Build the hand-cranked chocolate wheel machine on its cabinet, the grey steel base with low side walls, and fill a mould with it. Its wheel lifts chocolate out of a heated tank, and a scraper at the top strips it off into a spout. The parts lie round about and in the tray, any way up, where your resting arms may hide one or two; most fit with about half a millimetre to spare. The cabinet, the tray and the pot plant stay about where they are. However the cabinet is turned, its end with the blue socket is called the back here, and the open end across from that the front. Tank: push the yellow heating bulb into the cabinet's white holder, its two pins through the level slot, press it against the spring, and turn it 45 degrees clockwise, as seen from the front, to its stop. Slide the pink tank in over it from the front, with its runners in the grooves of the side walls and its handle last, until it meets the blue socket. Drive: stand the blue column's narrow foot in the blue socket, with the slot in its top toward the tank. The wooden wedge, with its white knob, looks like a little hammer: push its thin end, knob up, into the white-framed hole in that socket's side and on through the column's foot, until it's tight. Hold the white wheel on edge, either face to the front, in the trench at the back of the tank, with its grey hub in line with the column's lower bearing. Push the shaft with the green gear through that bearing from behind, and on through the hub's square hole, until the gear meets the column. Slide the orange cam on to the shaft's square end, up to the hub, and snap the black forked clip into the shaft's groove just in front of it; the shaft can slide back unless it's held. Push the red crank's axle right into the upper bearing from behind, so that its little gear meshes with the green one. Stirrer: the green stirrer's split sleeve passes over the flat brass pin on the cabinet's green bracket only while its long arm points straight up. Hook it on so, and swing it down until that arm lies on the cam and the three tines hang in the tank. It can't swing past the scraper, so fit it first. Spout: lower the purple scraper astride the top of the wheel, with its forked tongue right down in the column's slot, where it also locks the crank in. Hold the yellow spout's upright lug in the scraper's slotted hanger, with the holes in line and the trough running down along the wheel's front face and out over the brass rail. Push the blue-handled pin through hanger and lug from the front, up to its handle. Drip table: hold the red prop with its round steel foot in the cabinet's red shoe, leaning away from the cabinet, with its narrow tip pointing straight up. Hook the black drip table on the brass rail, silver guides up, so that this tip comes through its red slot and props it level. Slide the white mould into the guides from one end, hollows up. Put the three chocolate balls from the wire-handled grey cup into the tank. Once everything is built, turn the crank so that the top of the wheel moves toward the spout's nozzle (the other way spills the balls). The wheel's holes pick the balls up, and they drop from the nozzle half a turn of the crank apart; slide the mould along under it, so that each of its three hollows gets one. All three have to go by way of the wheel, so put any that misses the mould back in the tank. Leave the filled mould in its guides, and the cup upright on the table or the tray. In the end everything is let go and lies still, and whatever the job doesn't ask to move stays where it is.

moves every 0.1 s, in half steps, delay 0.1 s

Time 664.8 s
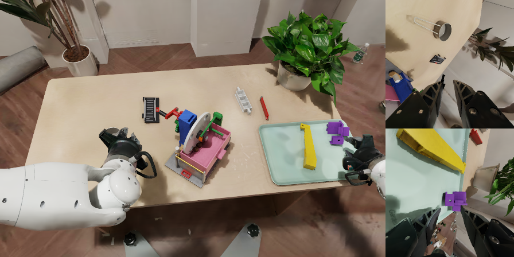C557 R634689356504565576490424565041e626596248 L456656348490546588435430529018e402576272

R497520520
R501520516
R501518520
R497518520
R497516516
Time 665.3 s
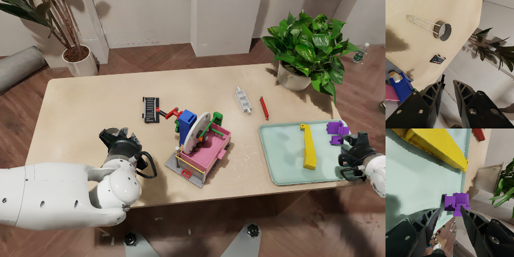C557 R635694361502564577490424564041e624598255 L456656348490546588435430529018e402576272

R499510510500498500500
R499508510
R501510510
R499510512
R499510512
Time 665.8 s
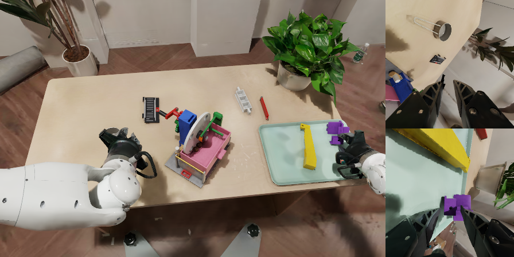C557 R634697364502564577490424564041e622600259 L456656348490546588435430529018e402576272

R500506508
R498504504500500500460
R500502502500500500460
R500500502502500500473
R500500500502500500476
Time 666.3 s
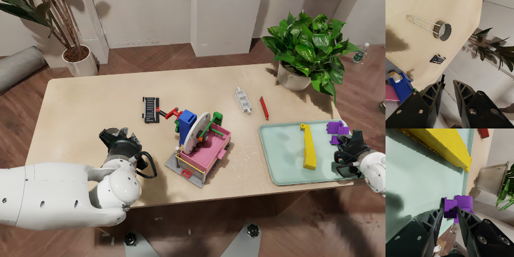C557 R634698365502564577490424564025e621601261 L456656348490546588435430529018e402576272

R500500500500500500476
R500500500500500500476
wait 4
R500480500502496498490
R498460500504492494490
R488444503511488491490
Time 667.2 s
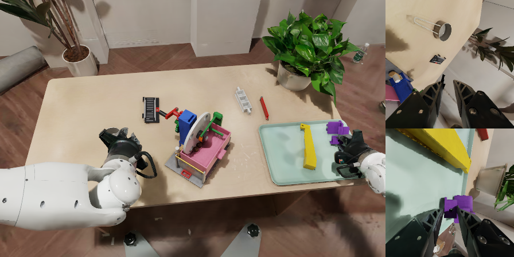C557 R634696365501564577487424563025e622600260 L456656348490546588435430529018e402576272

R474440504515484489490
R452442503517480487490
R436444500519476483490
R430452500517476485490
R434460500515480487490
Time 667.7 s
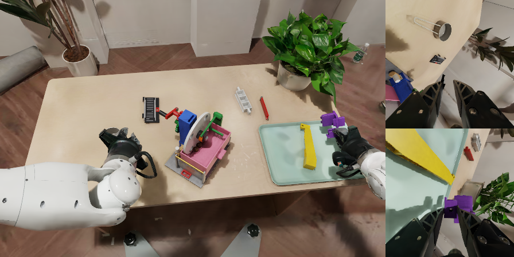C557 R623683365494553584465420548025e625597252 L456656348490546588435430529018e402576272

R452470501513486491490
R450472499513484491490
R442468498515480485490
R450472499513484489490
R450472499511484491490
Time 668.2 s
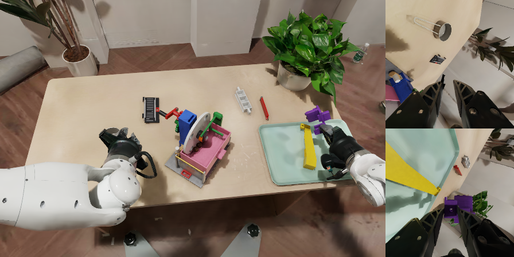C557 R608676364485544588448420531025e626596249 L456656348490546588435430529018e402576272

R440468498513480487490
R448472499513484489490
R450472499513484489490
R440468498515480487490
R450472501511484491490
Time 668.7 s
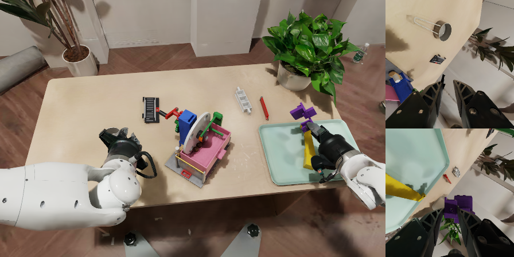C557 R595669364476537590435425513025e626595248 L456656348490546588435430529018e402576272

R450472501511484491490
R438466500515482487490
R448472501513484489490
R446472501513482489490
R438468500515480487490
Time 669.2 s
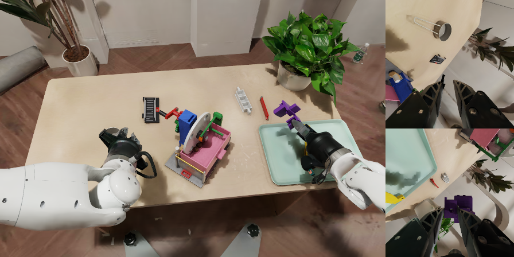C557 R581663363465531589426432495025e626595248 L456656348490546588435430529018e402576272

R446472501513484491490
R446470501513484489490
R438468500515480485490e498510504
R446470501513484491490e498510504
R448486493509484491490
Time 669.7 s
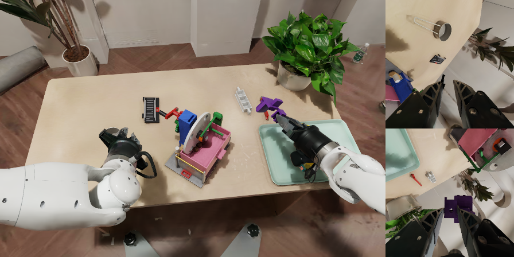C557 R567655363454525586421444474025e625596250 L456656348490546588435430529018e402576272

R438482494511480485490
R446474501511484489490
R444470501513484491490
R436468498515480487490
R444470499513482489490
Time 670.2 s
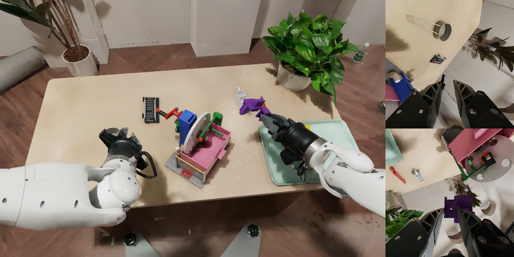C557 R553651362444523580421457457025e625597253 L456656348490546588435430529018e402576272

R446470501513484489490
R438470500515480487490
R444470499513482491490
R444472501513484489490
R436470500515480485490
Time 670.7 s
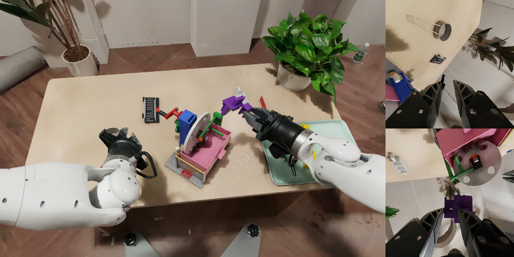C557 R539646361435522573425471441025e623597258 L456656348490546588435430529018e402576272

R442470498513482489490e493510520
R444472499513482491490e491512519
R440482494511482489490
R446482497511484489490
R456482501511486491490
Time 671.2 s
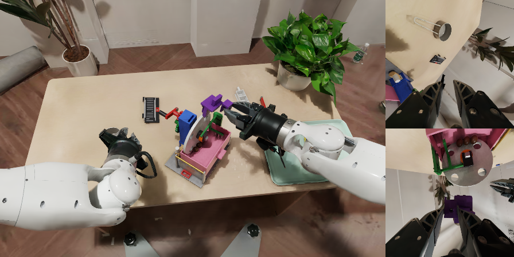C557 R524641360426523563433487427025e620598264 L456656348490546588435430529018e402576272

R462488502508488493490
R466490502508490495490
R472492500506492494490
R482494501504494496490
R490500501504496498490
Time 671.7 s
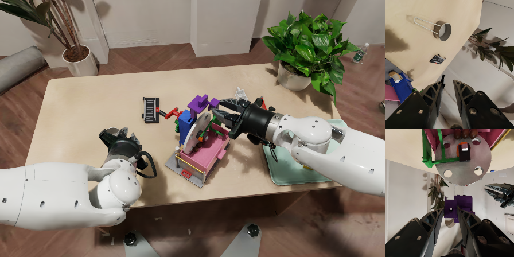C557 R516639360422524558440496420025e618598269 L456656348490546588435430529018e402576272

R496506502504496496490
R496512500504496496490
R496514502504496496490
R496516500502494496490
R498510500
